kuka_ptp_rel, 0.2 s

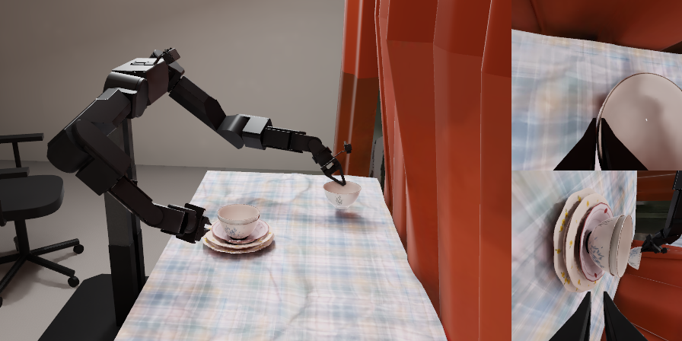R joints 10 82 39 -94 40 -26 -34, 275 -360 118, 40 78 -48, 24 42 88, 12. L joints 51 -3 -36 45 48 19 -43, 687 77 103, 63 -25 -74, -2 -95 31, 5. Camera 566 -1766 813, -10 93 -34, 99 10 0

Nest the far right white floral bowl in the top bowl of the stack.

R: GRIP(12.2)
L: PTP_REL {A1 0.06, A2 -0.01, A3 0.00, A4 -0.08, A5 0.02, A6 -0.05, A7 0.01}
L: GRIP(0.0)
